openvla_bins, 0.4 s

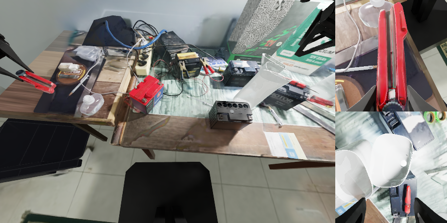R 372 -178 312, -9 38 92, 59 -72 36, 51. L -429 -112 340, 57 61 55, -43 79 -43, 32. Base. Camera 400, 2 -49 -87

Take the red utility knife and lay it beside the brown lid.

127 129 132 129 128 128 132 121 132 135 125 125 127 0 128 128 128
